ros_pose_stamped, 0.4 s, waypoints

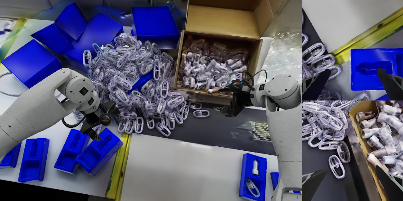R 512 -234 118, 26 54 -80, 95 -31 10, 82. L 329 161 98, -18 -29 -94, -85 53 0, 82. Camera 113 -25 838, 44 6 -90, 14 -99 0
right_pose: {position: {x: 0.5116, y: -0.2345, z: 0.1185}, orientation: {x: -0.759, y: -0.572, z: -0.277, w: 0.144}}
right_gripper: {position: 0.0822}
left_pose: {position: {x: 0.3289, y: 0.1608, z: 0.0981}, orientation: {x: 0.480, y: -0.860, z: 0.085, w: 0.151}}
left_gripper: {position: 0.0822}

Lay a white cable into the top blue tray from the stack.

right_pose: {position: {x: 0.5035, y: -0.1599, z: 0.0889}, orientation: {x: -0.681, y: -0.696, z: -0.187, w: 0.132}}
left_pose: {position: {x: 0.3289, y: 0.1606, z: 0.0980}, orientation: {x: 0.480, y: -0.860, z: 0.085, w: 0.151}}
